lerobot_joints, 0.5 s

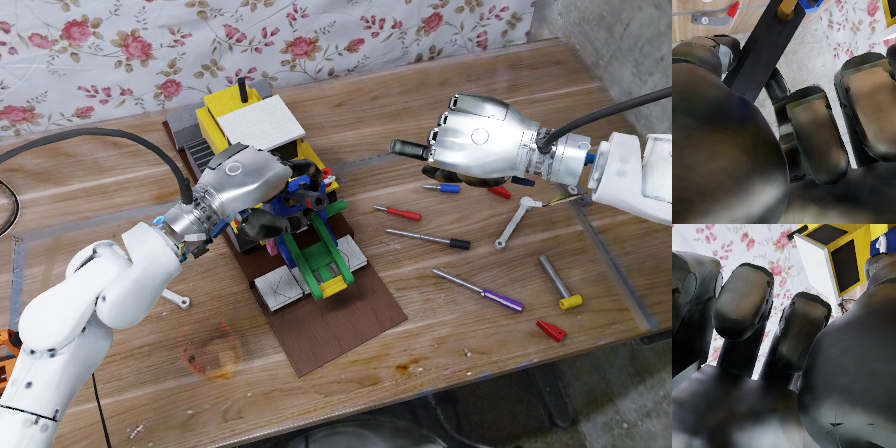R joints -70 -64 17 -130 -55 28 5, 496 -147 331, 45 42 -79, -42 -69 -60, 35, tips 50 -131 244, 51 -179 244, 48 -134 149, 70 -130 139, 78 -143 115. L joints 36 44 30 -102 31 -28 -12, 525 -13 257, 11 -69 -72, 77 -40 50, 20, tips -23 142 237, -24 170 237, -7 147 143, 14 148 139, 24 161 123. Camera 64 92 893, 54 -16 -83, -29 -96 0
{"right_j1.pos": -70.2, "right_j2.pos": -63.7, "right_j3.pos": 17.2, "right_j4.pos": -130.5, "right_j5.pos": -54.9, "right_j6.pos": 28.0, "right_j7.pos": 4.8, "right_grip.pos": 37, "right_thumb_x.pos": 50.1, "right_thumb_y.pos": -131.4, "right_thumb_z.pos": 243.9, "right_index_x.pos": 51.4, "right_index_y.pos": -179.2, "right_index_z.pos": 243.8, "right_middle_x.pos": 48.3, "right_middle_y.pos": -134.0, "right_middle_z.pos": 149.1, "right_ring_x.pos": 70.2, "right_ring_y.pos": -130.1, "right_ring_z.pos": 139.0, "right_little_x.pos": 78.3, "right_little_y.pos": -142.9, "right_little_z.pos": 115.4, "left_j1.pos": 35.5, "left_j2.pos": 44.2, "left_j3.pos": 30.3, "left_j4.pos": -101.7, "left_j5.pos": 31.4, "left_j6.pos": -28.2, "left_j7.pos": -11.5, "left_grip.pos": 21, "left_thumb_x.pos": -23.5, "left_thumb_y.pos": 141.8, "left_thumb_z.pos": 236.5, "left_index_x.pos": -24.3, "left_index_y.pos": 169.8, "left_index_z.pos": 236.7, "left_middle_x.pos": -6.8, "left_middle_y.pos": 147.5, "left_middle_z.pos": 142.7, "left_ring_x.pos": 13.8, "left_ring_y.pos": 148.2, "left_ring_z.pos": 139.1, "left_little_x.pos": 24.2, "left_little_y.pos": 161.2, "left_little_z.pos": 122.7}

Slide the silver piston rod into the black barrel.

{"right_j1.pos": -87.6, "right_j2.pos": -50.9, "right_j3.pos": 29.2, "right_j4.pos": -135.6, "right_j5.pos": -76.0, "right_j6.pos": 26.1, "right_j7.pos": -4.8, "right_grip.pos": 36, "right_thumb_x.pos": 50.1, "right_thumb_y.pos": -131.3, "right_thumb_z.pos": 243.9, "right_index_x.pos": 51.6, "right_index_y.pos": -178.6, "right_index_z.pos": 243.6, "right_middle_x.pos": 48.3, "right_middle_y.pos": -134.0, "right_middle_z.pos": 149.1, "right_ring_x.pos": 70.2, "right_ring_y.pos": -130.1, "right_ring_z.pos": 139.0, "right_little_x.pos": 78.3, "right_little_y.pos": -142.9, "right_little_z.pos": 115.4, "left_j1.pos": 35.5, "left_j2.pos": 42.7, "left_j3.pos": 31.2, "left_j4.pos": -99.4, "left_j5.pos": 33.9, "left_j6.pos": -28.2, "left_j7.pos": -8.9, "left_grip.pos": 0, "left_thumb_x.pos": -23.6, "left_thumb_y.pos": 141.6, "left_thumb_z.pos": 236.6, "left_index_x.pos": -24.4, "left_index_y.pos": 169.9, "left_index_z.pos": 236.7, "left_middle_x.pos": -6.8, "left_middle_y.pos": 147.5, "left_middle_z.pos": 142.6, "left_ring_x.pos": 13.8, "left_ring_y.pos": 148.2, "left_ring_z.pos": 139.1, "left_little_x.pos": 24.2, "left_little_y.pos": 161.2, "left_little_z.pos": 122.7}
